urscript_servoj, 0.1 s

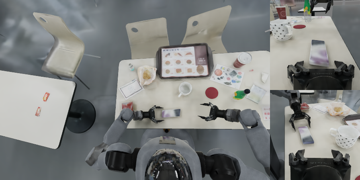R joints -108 29 47 115 24 -5 -60, 275 -222 115, 20 76 -62, 97 -26 0, 79. L joints 87 -51 -11 -102 -8 -5 53, 252 22 7, 10 -90 -42, -99 -11 0, 92. Camera 145 8 1314, 22 18 -96, 4 -98 -18
servoj([-1.8817, 0.5044, 0.8190, 2.0026, 0.4137, -0.0822, -1.0393]) # right
rq_move(56) # right
servoj([1.5240, -0.8823, -0.1918, -1.7821, -0.1310, -0.0813, 0.9187]) # left
rq_move(24) # left

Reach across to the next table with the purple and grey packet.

rq_move(54) # right
servoj([1.5179, -0.8889, -0.1856, -1.7660, -0.1247, -0.0901, 0.9181]) # left
rq_move(25) # left
